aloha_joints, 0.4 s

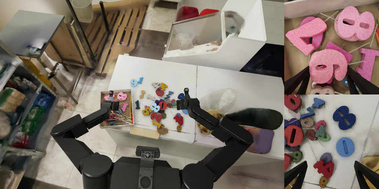R joints -66 49 77 -106 -74 -47 69, 476 -243 131, 33 5 -94, 16 -99 0, 85. L joints 48 -49 -70 103 68 49 -54, 472 271 42, 44 0 -90, -2 -100 -1, 66. Camera 6 22 1140, 46 3 -89, 8 -100 1
[0.835, -0.861, -1.217, 1.796, 1.190, 0.863, -0.950, 0.66, -1.148, 0.849, 1.346, -1.857, -1.297, -0.814, 1.199, 0.85]

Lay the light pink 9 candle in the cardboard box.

[0.831, -0.841, -1.213, 1.786, 1.193, 0.866, -0.943, 0.78, -1.148, 0.849, 1.346, -1.857, -1.297, -0.814, 1.199, 0.86]
